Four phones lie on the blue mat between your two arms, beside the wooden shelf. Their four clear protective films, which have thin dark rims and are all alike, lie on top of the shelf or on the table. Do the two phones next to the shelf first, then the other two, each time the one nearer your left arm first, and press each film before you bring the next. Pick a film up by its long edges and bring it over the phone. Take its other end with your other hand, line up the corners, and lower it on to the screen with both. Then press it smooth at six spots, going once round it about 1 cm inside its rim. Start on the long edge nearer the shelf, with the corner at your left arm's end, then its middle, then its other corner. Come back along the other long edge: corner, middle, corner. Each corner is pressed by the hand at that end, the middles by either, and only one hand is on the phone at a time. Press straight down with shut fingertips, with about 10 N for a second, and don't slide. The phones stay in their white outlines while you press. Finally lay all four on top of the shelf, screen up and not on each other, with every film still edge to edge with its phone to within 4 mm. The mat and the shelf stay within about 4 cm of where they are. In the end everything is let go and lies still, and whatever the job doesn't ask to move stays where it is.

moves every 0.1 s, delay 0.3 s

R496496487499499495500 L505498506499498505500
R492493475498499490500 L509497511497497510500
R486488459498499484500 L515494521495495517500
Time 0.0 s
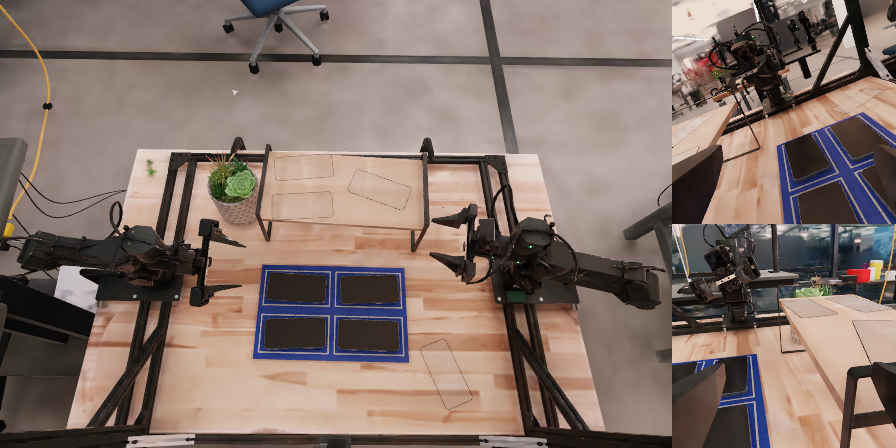C565 R553713339402501519519504598080 L451707320599506488486539409080

R482486447498499479500 L519495526494493522500
R474494446497497474500 L521497532493492526500
R468505452497497470500 L522500533493491527500
R461528471497496468500 L520502536492491528500
R458543487497496469500 L519504536493491528500
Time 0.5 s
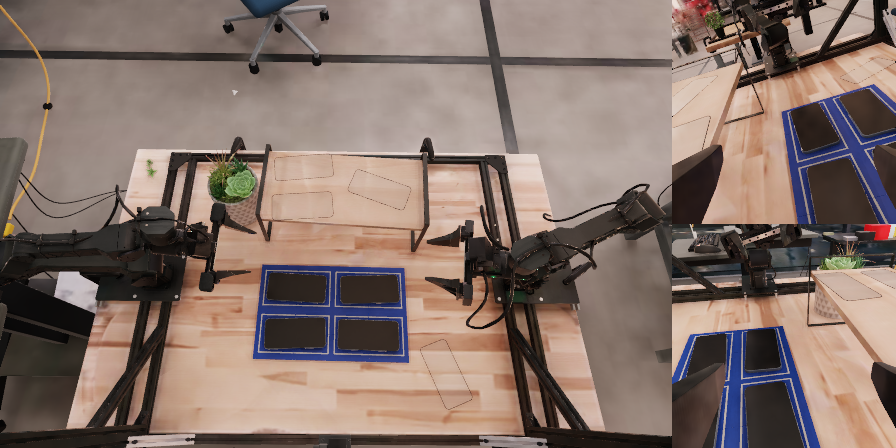C565 R546708318406530516517502599080 L459704331593536497486527405080

R458554507497497472500 L516507538493490528500
R459557514497496474500 L515507536493491528500
R462558518498496476500 L514509537492491527500
R463555516498497477500 L513508536493492526500
R471544513498498481500 L509507529494493521500
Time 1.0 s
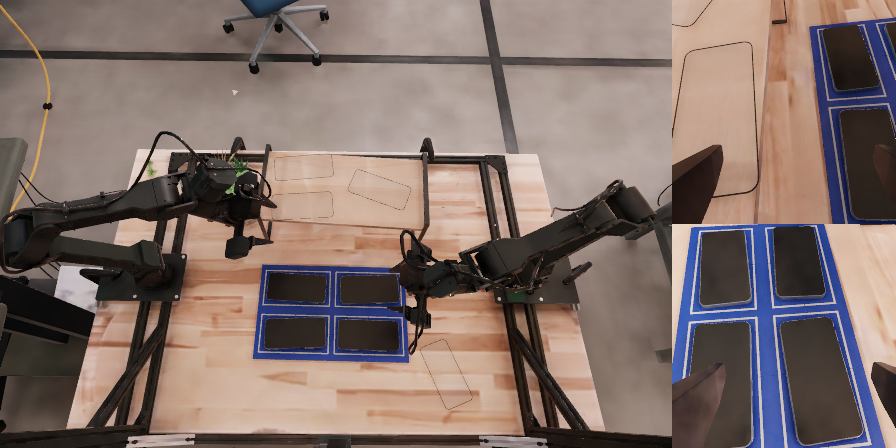C565 R528731313435575507511500599080 L470708350564577501493508401080

R477535510498498485500 L508504521496495515500
R489519505500498492500 L503504511498498508500
R496507502 L501501503
hold
hold
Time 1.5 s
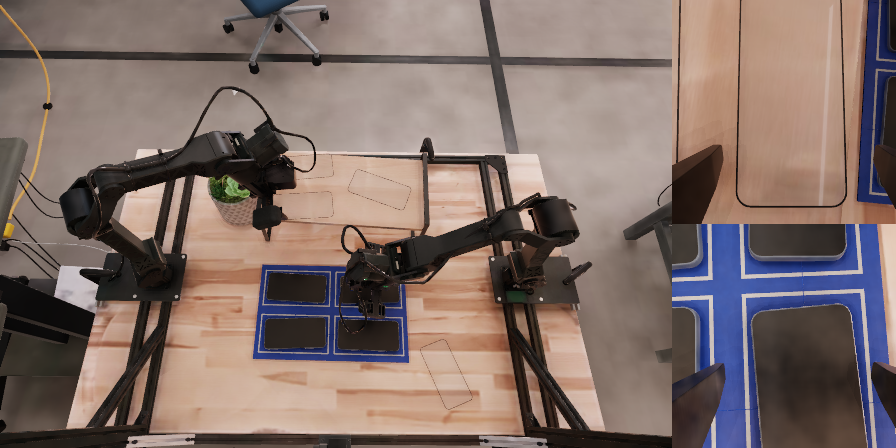C565 R516751319459591502506501600080 L475712363536593499502498400080

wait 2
L502504500
L503508500500500499500
L502512500
L501512500
L500508500
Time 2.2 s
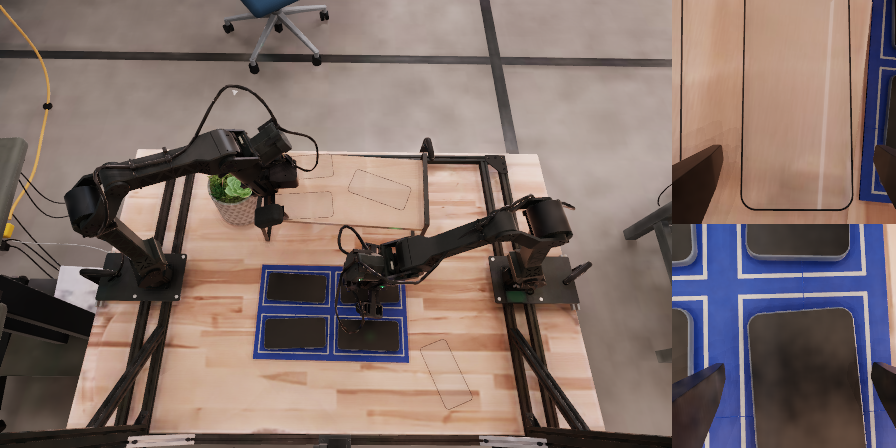C565 R516751319459591502506500600080 L476713363536593499502499400080

L499506500
L500505500
L500504500
L500502500500500500482
L499501499500500500482
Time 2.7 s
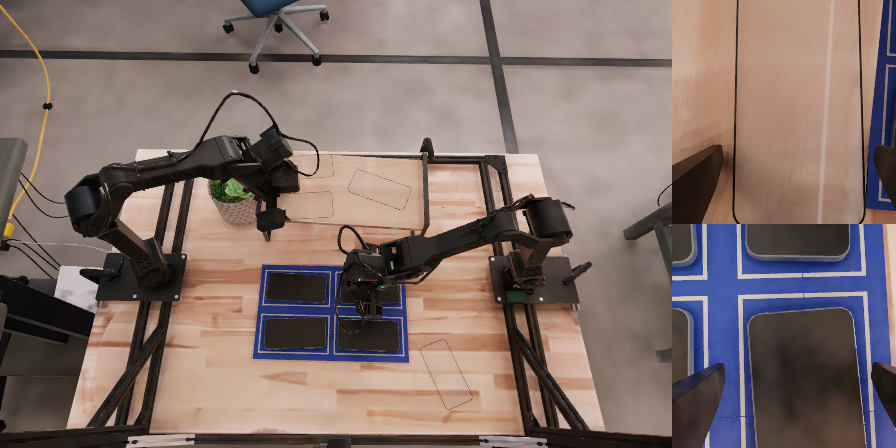C565 R516751319459591502506500600080 L476717363537593499502499400080

L499501498500500500488
L499501499500500500492
L500501500500500501492
L499501500500500501492
hold
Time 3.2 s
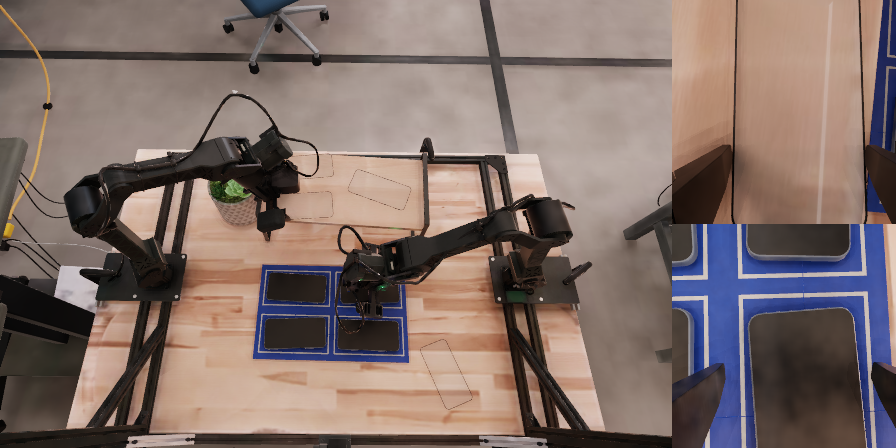C565 R516751319459591502506500600080 L476717363538593500502499400070

hold
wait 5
L499490495
L499480489500501500490
L498483465500502499490
L497491444500503498490
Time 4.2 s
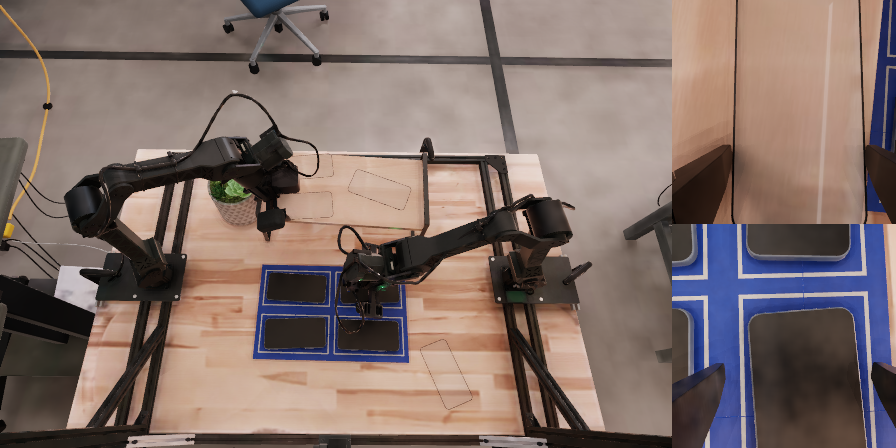C565 R516751319459591502506500600080 L476717363537593499502499400070

L495506431499504499490
L494512430499505498490
L495536444499505499490
L498554458499505499490
R493499501 L499564476500504499490
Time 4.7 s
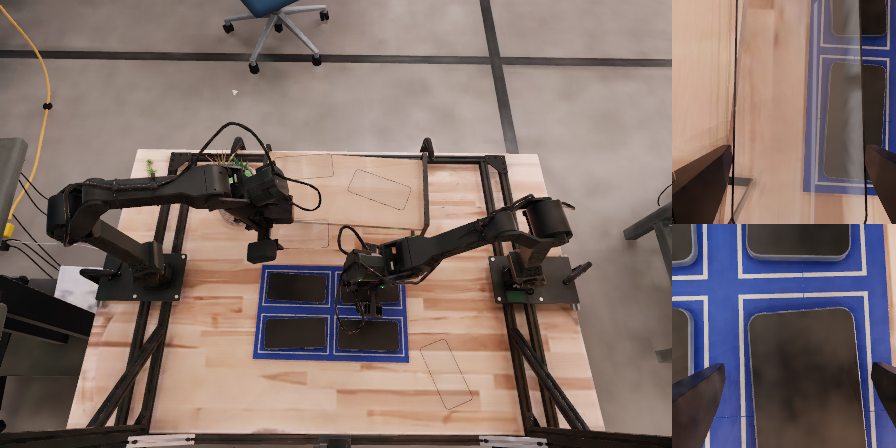C565 R516751319459591502506500600080 L473716336536593497496499400070

R484497502 L500563484500503499490
R473496502 L501550492
R467497502499501501500 L501536495
R470498501 L502516498
R476500501 L502504499
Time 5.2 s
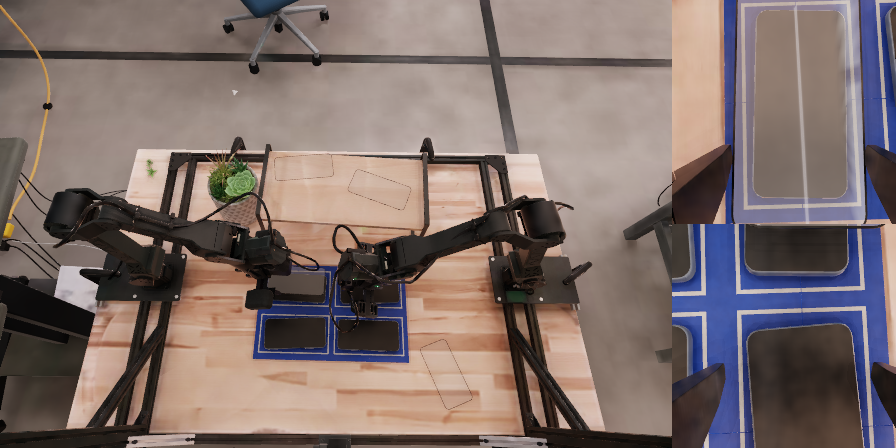C565 R510751320459591503507500600080 L471745323536593495489499401070

R488500500 L502498499
R496500500 L501498500
L502497499
L502498499
L502499500
